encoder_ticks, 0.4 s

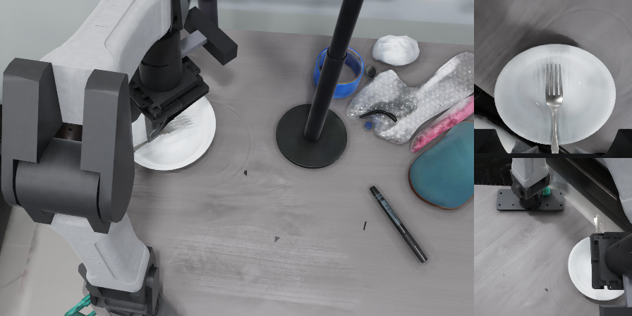R joints 39 96 71 -69 -3 39, 166 181 92, -9 -1 -100, 0 -100 1, 41. Camera 35 -182 791, 27 30 -92, 75 -66 0
2493,3145,2859,1258,2016,2491,41

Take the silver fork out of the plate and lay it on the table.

2493,3154,2794,1329,2017,2486,34
